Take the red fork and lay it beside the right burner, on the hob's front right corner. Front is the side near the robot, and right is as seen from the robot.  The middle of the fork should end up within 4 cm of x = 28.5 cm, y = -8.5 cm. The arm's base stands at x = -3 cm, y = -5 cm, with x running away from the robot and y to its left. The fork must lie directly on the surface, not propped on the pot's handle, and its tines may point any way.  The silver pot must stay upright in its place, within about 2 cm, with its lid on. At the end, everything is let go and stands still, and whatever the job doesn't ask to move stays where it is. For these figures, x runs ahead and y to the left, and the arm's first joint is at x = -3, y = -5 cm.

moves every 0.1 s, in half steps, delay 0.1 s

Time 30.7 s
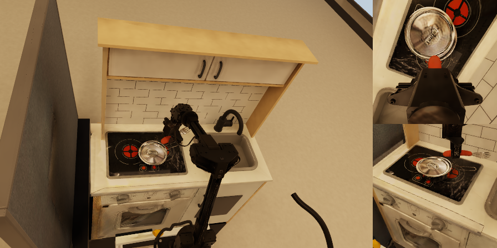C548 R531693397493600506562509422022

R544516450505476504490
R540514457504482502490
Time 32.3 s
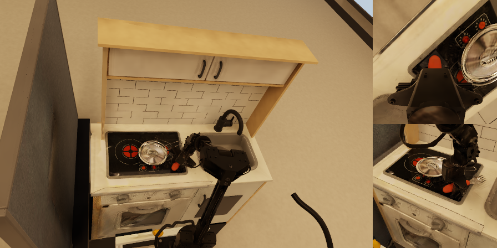C548 R541708384485598510586518452022

R503514493
R503512495
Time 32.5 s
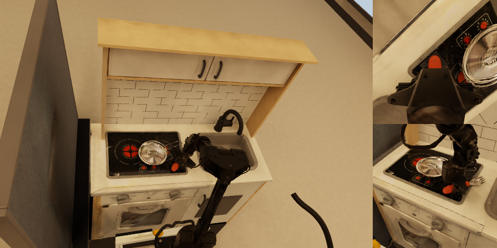C548 R541709383485598510586518452022

R503512493
R503510495
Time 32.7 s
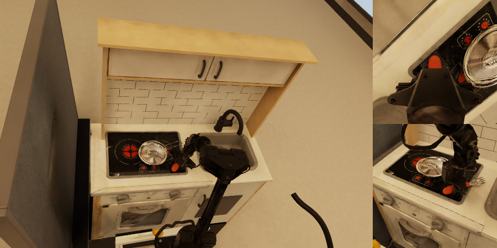C548 R542710383485598509586518452022

R501506498
hold
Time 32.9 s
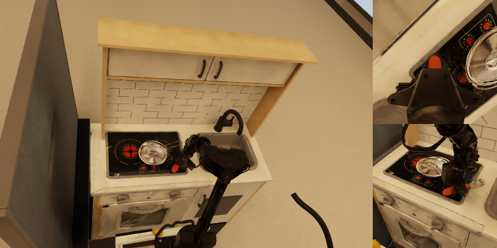C548 R542710383485598509586517452022

hold
R501502498500500500516
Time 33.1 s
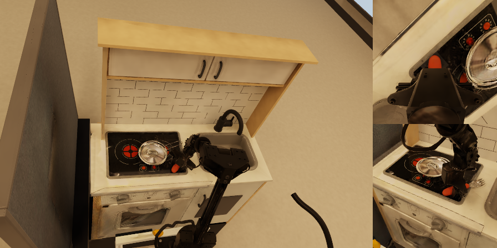C548 R542710383485598509586517452022

R500500500500500500516
R501502498500500500512
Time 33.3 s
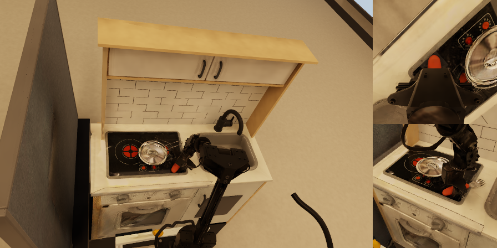C548 R542710383485598510585518451030

R502502496
R502504496
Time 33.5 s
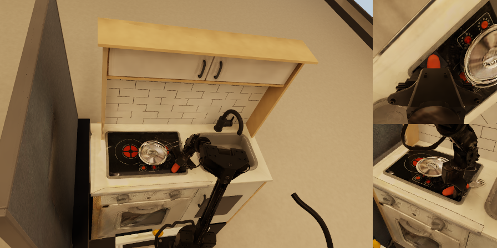C548 R542710383484598510585519451036

R503504495
R502504496
R502480496
R502456496
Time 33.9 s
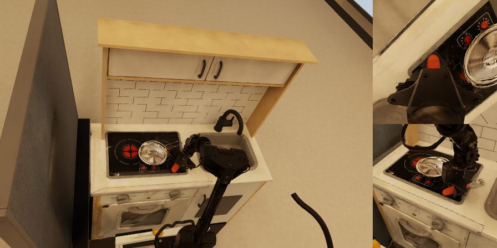C548 R541710383484598510585519451037

R509420495
R518392500
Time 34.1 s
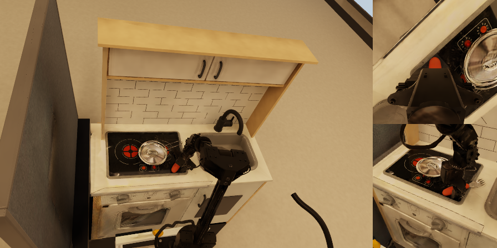C548 R542707381484599505586517451037

R515420510508500497500
R509462509508502497500
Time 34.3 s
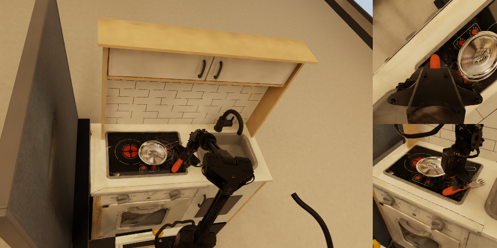C548 R543698381484598506586517452037

R505486503
R504488502
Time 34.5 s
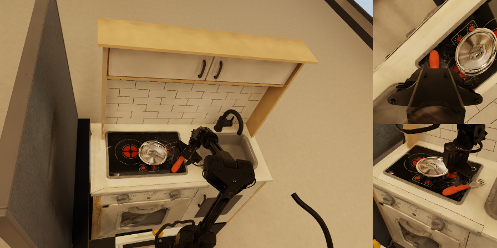C548 R543697381484598507586518451037

R504488502
R502488501
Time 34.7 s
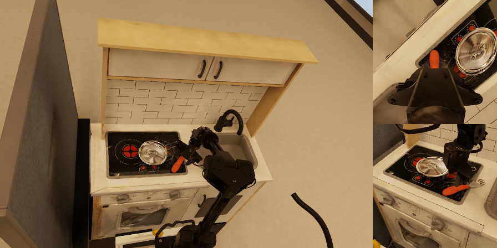C548 R544697381484598507586518451037

R501492503
R501494503
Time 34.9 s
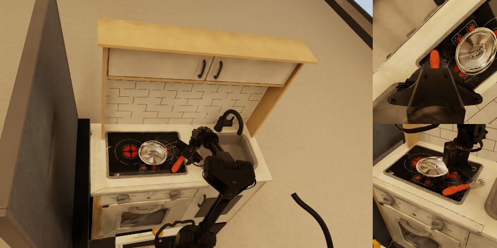C548 R544696381484598508585517451037

R501496503
hold
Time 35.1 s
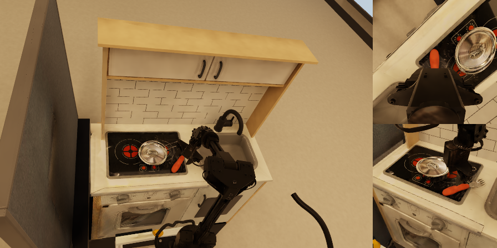C548 R544696381485598508585517451037

hold
hold
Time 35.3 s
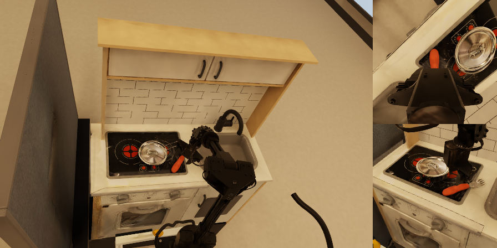C548 R544695382485598508585517451037

hold
hold
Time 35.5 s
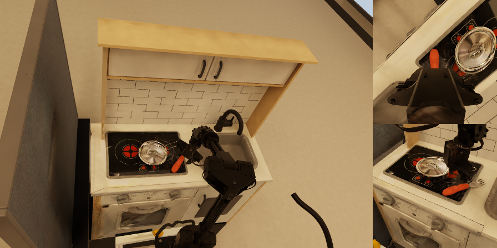C548 R544695382485598508585517451037

hold
hold
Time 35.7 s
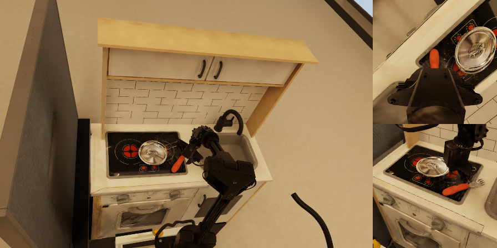C548 R544695382485598508585517451037

hold
hold
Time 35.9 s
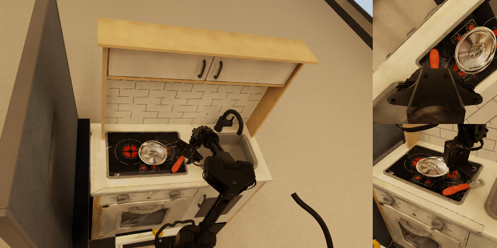C548 R544695382485598508585517451037

hold
hold
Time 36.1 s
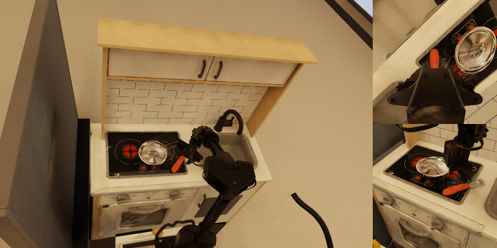C548 R544695382485598508585517451037

hold
hold
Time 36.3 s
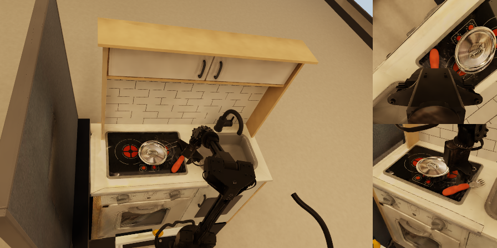C548 R544695382485598508585517451037

done
